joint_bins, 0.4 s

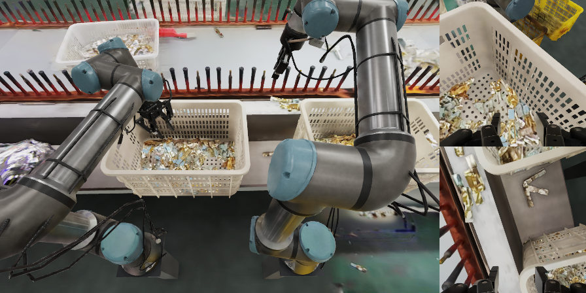R joints 80 -87 72 -76 -79 -83, 530 -208 443, 6 19 -98, -96 28 0, 45. L joints 71 -99 100 -77 -119 -64, 348 190 331, -36 -38 -85, -76 65 3, 45. Camera -152 -1 977, 56 0 -83, -1 -100 0

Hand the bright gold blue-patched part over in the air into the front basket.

done
